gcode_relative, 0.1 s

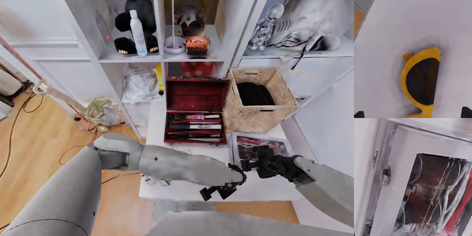R 325 -302 177, 34 -2 -94, 93 14 33, 80. L 231 -132 91, -2 0 -100, 87 50 -1, 64. Base. Head 0 58. Camera 160 60 804, 53 0 -85, 0 -100 0

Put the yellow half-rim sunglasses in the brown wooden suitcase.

T1 G91 G1 X0.0 Y0.0 Z0.0 A0.0 B0.0 C0.0 S79.5
T2 G91 G1 X4.3 Y-6.0 Z-1.5 A-0.2 B-0.8 C-1.3 S64.3
